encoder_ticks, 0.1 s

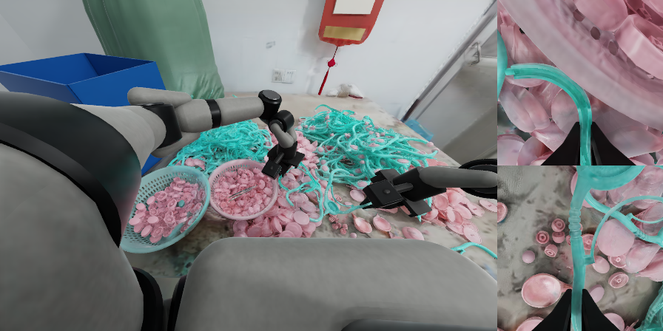R joints -109 110 -113 -131 1 -9 -62, 258 -248 113, 12 29 -95, 94 26 20, 7. L joints -67 16 -65 -86 -32 -68 -73, 410 -66 56, -5 -5 -100, 60 80 -7, 7. Torso joints 398. Base. Camera 63 59 453, 70 -1 -72, 0 -100 1
805,3305,758,562,2064,1941,1339,7,1284,2226,1310,1074,1680,1275,1213,7,398,0,0,2048

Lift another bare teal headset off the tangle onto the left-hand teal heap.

805,3305,758,562,2064,1941,1339,0,1248,2235,1306,1074,1727,1275,1207,0,398,0,0,2048
